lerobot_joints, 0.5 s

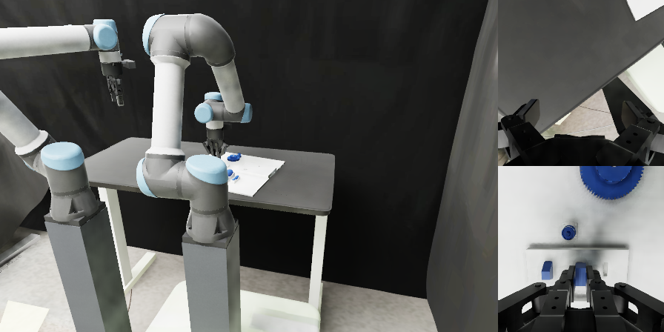R joints -177 -69 117 -137 -90 13, 507 -92 40, 0 0 -100, -19 -98 0, 11. L joints -204 -118 115 -88 -89 18, 330 253 326, 2 1 -100, -67 -74 -3, 85. Camera -807 -576 585, 90 22 -38, 24 -97 -1
{"right_j1.pos": -177.3, "right_j2.pos": -69.4, "right_j3.pos": 116.8, "right_j4.pos": -137.2, "right_j5.pos": -89.9, "right_j6.pos": 13.5, "right_grip.pos": 13, "left_j1.pos": -204.1, "left_j2.pos": -117.5, "left_j3.pos": 114.9, "left_j4.pos": -88.4, "left_j5.pos": -88.9, "left_j6.pos": 17.7, "left_grip.pos": 100}

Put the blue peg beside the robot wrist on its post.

{"right_j1.pos": -177.3, "right_j2.pos": -69.1, "right_j3.pos": 116.9, "right_j4.pos": -137.6, "right_j5.pos": -89.9, "right_j6.pos": 13.5, "right_grip.pos": 1, "left_j1.pos": -204.1, "left_j2.pos": -117.5, "left_j3.pos": 114.9, "left_j4.pos": -88.4, "left_j5.pos": -88.9, "left_j6.pos": 17.7, "left_grip.pos": 100}
